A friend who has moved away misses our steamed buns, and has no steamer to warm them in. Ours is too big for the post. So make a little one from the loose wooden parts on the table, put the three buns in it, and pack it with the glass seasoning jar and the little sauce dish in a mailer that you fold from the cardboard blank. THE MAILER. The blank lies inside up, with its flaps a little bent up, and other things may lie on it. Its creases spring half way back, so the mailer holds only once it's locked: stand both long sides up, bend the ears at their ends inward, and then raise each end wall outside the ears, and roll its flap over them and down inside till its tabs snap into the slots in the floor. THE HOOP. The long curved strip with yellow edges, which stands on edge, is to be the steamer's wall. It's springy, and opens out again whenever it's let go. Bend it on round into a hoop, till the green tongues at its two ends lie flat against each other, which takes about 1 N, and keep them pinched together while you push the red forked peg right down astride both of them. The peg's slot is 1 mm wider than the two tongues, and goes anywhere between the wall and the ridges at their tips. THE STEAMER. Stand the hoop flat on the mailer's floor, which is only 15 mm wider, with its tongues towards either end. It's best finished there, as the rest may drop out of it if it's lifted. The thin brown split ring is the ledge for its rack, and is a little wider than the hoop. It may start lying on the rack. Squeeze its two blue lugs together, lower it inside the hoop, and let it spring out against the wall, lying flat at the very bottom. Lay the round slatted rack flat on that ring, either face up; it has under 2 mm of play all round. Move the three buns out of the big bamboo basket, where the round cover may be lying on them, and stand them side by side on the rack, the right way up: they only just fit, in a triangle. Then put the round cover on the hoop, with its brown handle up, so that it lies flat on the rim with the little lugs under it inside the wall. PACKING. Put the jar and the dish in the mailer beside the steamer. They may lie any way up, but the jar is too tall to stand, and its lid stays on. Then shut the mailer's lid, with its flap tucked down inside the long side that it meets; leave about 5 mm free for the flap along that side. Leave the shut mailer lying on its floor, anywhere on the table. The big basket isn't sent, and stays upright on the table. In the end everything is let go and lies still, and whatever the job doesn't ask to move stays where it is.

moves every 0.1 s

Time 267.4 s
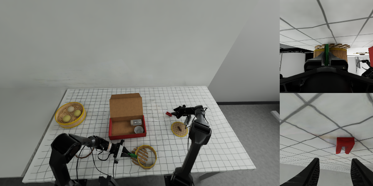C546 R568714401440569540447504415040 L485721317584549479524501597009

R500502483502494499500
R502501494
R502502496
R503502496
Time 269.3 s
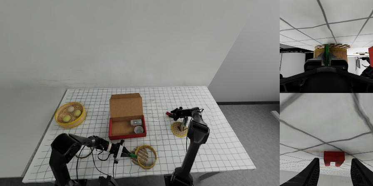C546 R564720401439570538449503414033 L485721317585549479524501597009

R501503502499501500468
R501503502499501500482
R501503502500501500485
R500503502500500499485
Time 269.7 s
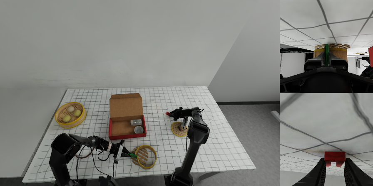C546 R564720401439570538449502414023 L485721317585549479524501597009

R501503502500500499485
R501503502
R500502501
R495482495504496496490
R490462489509491492490
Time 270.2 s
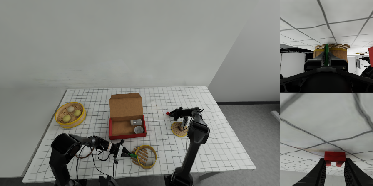C546 R564719401440570539449504414023 L485721317585549479524501597009

R472457470515479487490
R455460454520469483490
R444473443524460479490
R443481440527455477490
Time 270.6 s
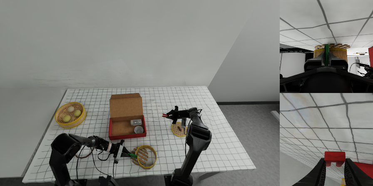C546 R550707385440572535483531406023 L485721317585549479524501597009

R447484444530453476490
R451485447532453477490
R455486451533453478490
R458487453534453478490
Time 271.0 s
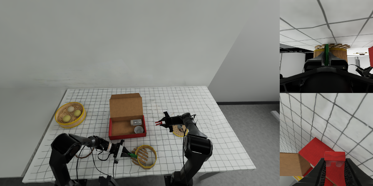C546 R535704366441575529539558429023 L485721317585549479524501597009

R459487455534453479490
R460487456534453480490
R462488458535453481490
R463489458535453482490
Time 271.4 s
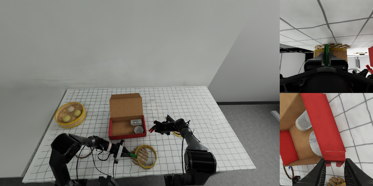C546 R524701352441576527576564485023 L485721317585549479524501597009

R464489459536453483490
R464489460536453484490
R464488461536453485490
R463488460536453486490
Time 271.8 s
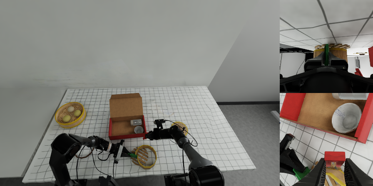C546 R513698340439575524574545550023 L485721317585549479524501597009

R463488459536452488490
R462489457536452490490
R460492455533451492490
R459496453530451493490
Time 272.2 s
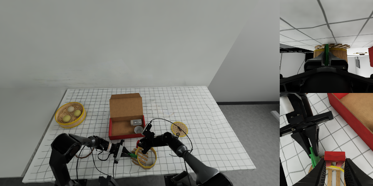C546 R499695327433573517536512593023 L485721317585549479524501597009

R470510464520461494490
R482523475511472493490
R493521488504486495490
R498512495501494498490
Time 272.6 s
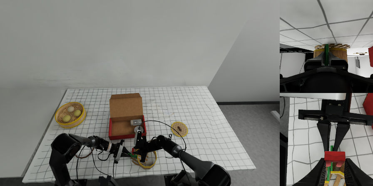C546 R493699320434575506506498600023 L485721317585549479524501597009

R500504498
R500502498
R500502498
R500502498
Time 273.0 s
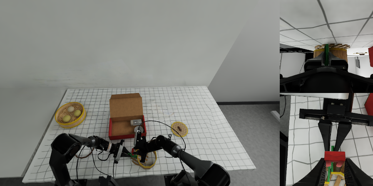C546 R493700320434575505505497600023 L485721317585549479524501597009

R500501498
hold
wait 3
R501500499
R502501497501501500490
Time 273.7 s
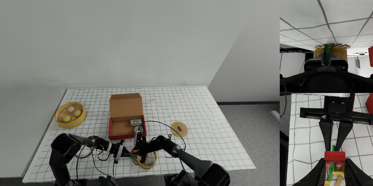C546 R493701320434575505505498600023 L485721317585549479524501597009

R502503496501502501490
R502503497502502501490
R501505498
R500508499
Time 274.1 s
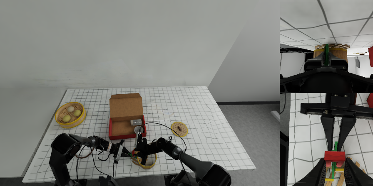C546 R494703318434575507507497600023 L485721317585549479524501597009

R499511500
R499513500
R499519500
R499522500
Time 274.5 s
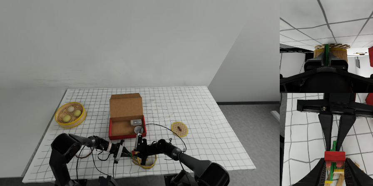C546 R493705319432573509507494600023 L485722317585549479524501597009

R500519499
R502515498
R503508498
R502503498
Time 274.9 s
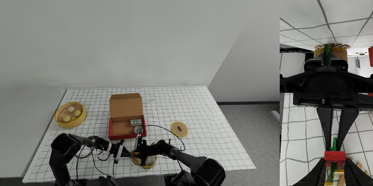C546 R493709319433574509508496600023 L485722317585549479524501597009

R502503498
R502503498
R502503498
R501503498
R501502499
R501502499
R501502499
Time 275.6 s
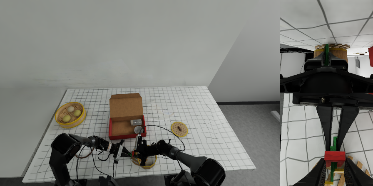C546 R493710319434574509508496600023 L485722317585549479524501597009

hold
hold
R500501499499499500516
R500501499499500500516
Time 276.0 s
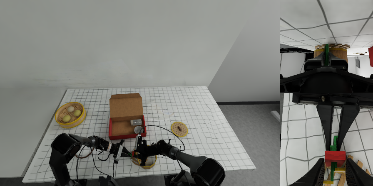C546 R494710319434575508508496600032 L485722317585549479524501597009

R500500499499499500511
R498497500
R502491500
R506485501
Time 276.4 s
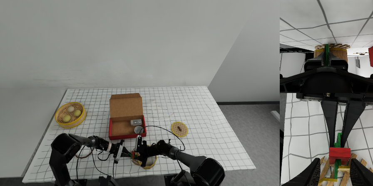C546 R494710317435575506506497600038 L485722317585549479524501597009

R499481502
R491479504
R485478506502502502500
R482478507502502502500
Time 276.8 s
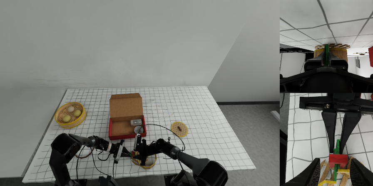C546 R492706318435576505506498600038 L484722317585549479524501597009

R488485507502502501483
R493491506502502501483
R497497505502502501477
R498499505502501501485
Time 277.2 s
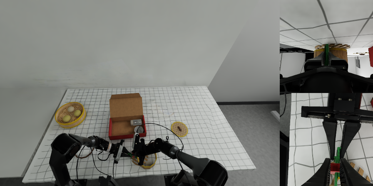C546 R490704318435575505506498600008 L484722317585549479524501597009

R498503504502501501495
R498508503
R498511503
R498512503
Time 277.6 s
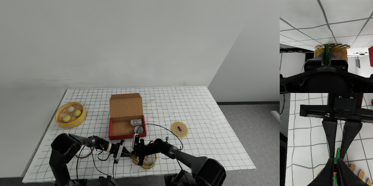C546 R489706318434575506506497600004 L484722317585549479524501597009

R500514503
R501516503
R503513503
R504510502
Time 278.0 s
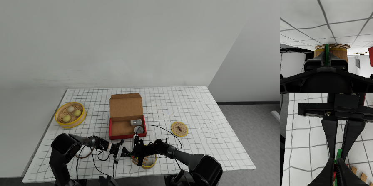C546 R488708318432573506505497600004 L484722317585549479524501597009

R504508502 L501499501500500500514
R504506502 L501498501500500500510
R504495503 L498494501500500499518
R504483503 L498483502499500496512
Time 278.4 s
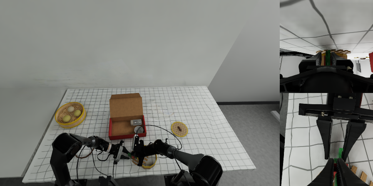C546 R489708318433574506506497600004 L482725317582553478524503597027

R503484502 L491475504500500495506
R500487502 L484468507500500494500
R498478503509489499519 L477461509499487494500
R497467505516478497519 L473458510497474494500
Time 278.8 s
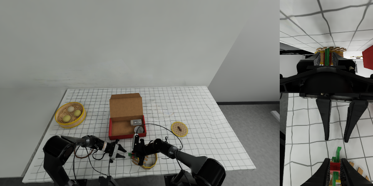C546 R490705319436576506501493600017 L474720318583554484516504599030

R497463505523466491530 L470465513499463496500
R499467504526459486522 L469473519502457498500
R500483504524454480530 L469480522507459500521
R499499503521451475521 L469484522511464501521
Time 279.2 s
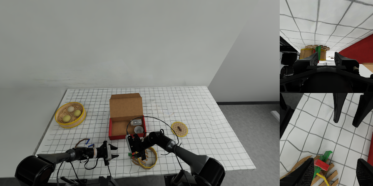C546 R488696321447585499454472584058 L462716321578558522472502596045

R501512502518449472530 L469485521514472505516
R502516501516449472522 L469485520516477508508
R504518500514448472510 L464485521515481513500
R505519499513448471500 L460486521514483518500
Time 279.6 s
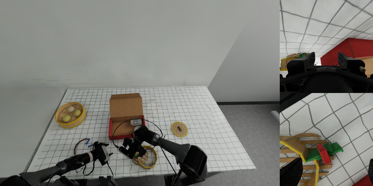C546 R487702321480598493408484537083 L448716326558566548450482585057

R504511500509465481500 L455487521510486524500
R503503501505482490500 L453488521507488529500
R500497502502494498500 L452486523500490531500
R498495502 L452486523495492532500
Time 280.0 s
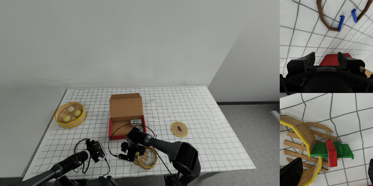C546 R488705320494600495401495514083 L427715330521581555451461578057

R498495502 L458487519486492524500
R498495502 L462489517481489516500
R499496501 L467491516477484504500
R499498500 L470493516476480494500
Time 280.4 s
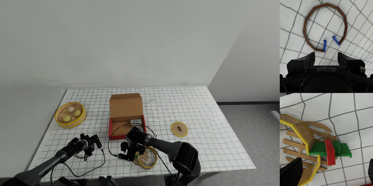C546 R487705321494600495401495514083 L410714332495595530446472580057

L474498516476477485500
L478503516476476479500
L489500515487484484500
L498495514498492490500
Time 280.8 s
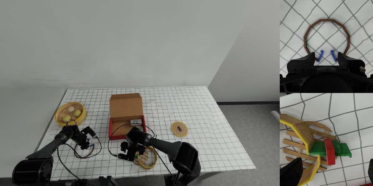C546 R487705321494600495401495514083 L404717331507600502426504567057

L503491513504498496500
L504490515506499497500
L503490515507499498500
L503490516508499498500
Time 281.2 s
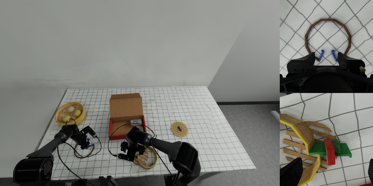C546 R487705321494600495401495514083 L404716331509600501426506567057

L502492513507499499500
L501493510505499499500
L500495507504499500500
L500497504
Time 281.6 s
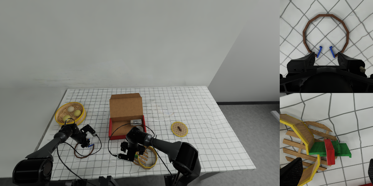C546 R487705320494600495401494514083 L405715334510599505425504566057

L500499502
hold
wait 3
R504512497499499497500
R508524494498498494500
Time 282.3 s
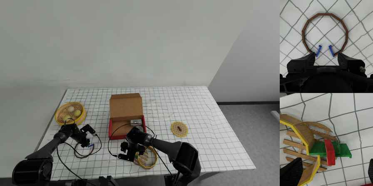C546 R488705320495600495401496513083 L405715334510599506425503566057

R507532494498499494500
R505535496499499496500
R502524499
R501514500
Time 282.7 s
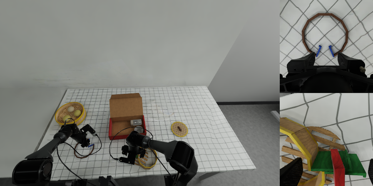C546 R489713319498600494401499512084 L405715334510599506425503566057

R501506500
R502504500
R502504500499500498460
R502504500499500498460
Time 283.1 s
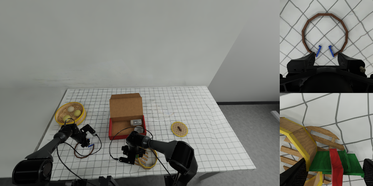C546 R489713319498600494401499512061 L404715334509599506425503566057

R502504500499500498461
R502504500499500499478
R502504500499500499479
R502503499499500499479
R501503499
R501503499
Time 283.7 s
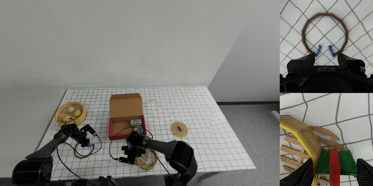C546 R489713319498600494401499512052 L404715334509599506425503566057

R501503499
R501503499
R500483501503511503490
R498463503505522507490
R498453511506538510490
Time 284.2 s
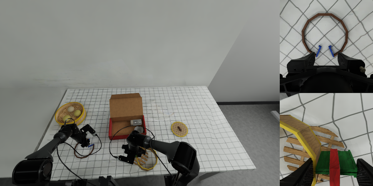C546 R489709319495600497403496525052 L404715334509599506425503566057

R497449520507547512490
R497458529505553511490
R498467535502556510490
R498475538500557509490
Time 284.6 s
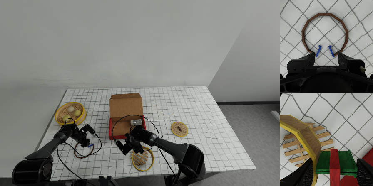C546 R489697328487599507433486573052 L404715334509599506425503566057

R498480539498558509490
R498484540497558508490
R498486540497558508490
R498486540497557509490
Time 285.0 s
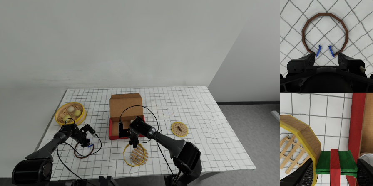C546 R490694340487598511491487599052 L404715334509599506425503566057

R498486540498557510490
R499486541498557511490
R499485542498557511490
R499484543499557512490
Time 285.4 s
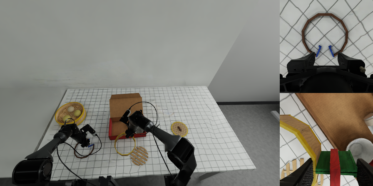C546 R490693351488598516552493585052 L404715334509599506425503566057

R499484544499557513490
R499488546499556514490
R499493549499556514490
R500506537497548510490
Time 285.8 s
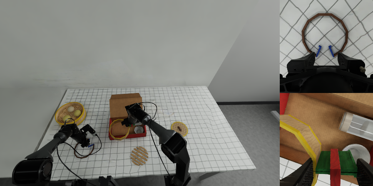C546 R489693363489597520592503539052 L404715334509599506425503566057

R501516524496540506490
R501511512497524503490
R500501507500512502490
R499495506502505502490
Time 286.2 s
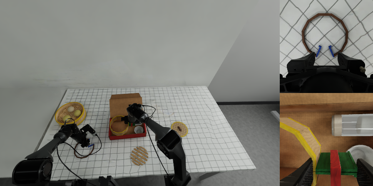C546 R488698365492598518599505513052 L404715334509599506425503566057

R499494505502503502490
R500494505502502501490
R500494505502502501490
R500494504502501501490
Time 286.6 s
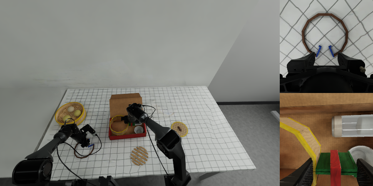C546 R488698365492598518599505512052 L404715334509599506425503566057

R500495503
R500495502
R500496502
R500496502
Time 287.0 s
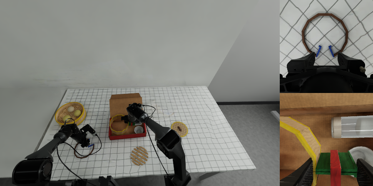C546 R488698366492598519599505512052 L404715334509599506425503566057

R499496501
R499497501
R499498500
hold
hold
